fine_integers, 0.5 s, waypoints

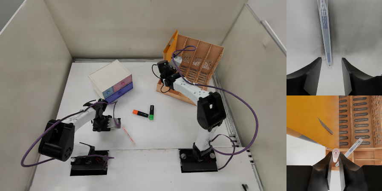R 477 -160 183, 82 -29 -50, -42 -89 -18, 11. L 181 269 25, -1 -10 -100, -100 4 1, 41. Camera -171 22 969, 52 -2 -85, -2 -100 1
47674,-15956,18284,25649,-7261,15409,1072,18141,26925,2456,21186,-22114,950,4082

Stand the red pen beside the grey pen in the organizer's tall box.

47793,-14936,15533,25674,-7260,15615,880,18677,26783,1382,21406,-21979,1245,4188
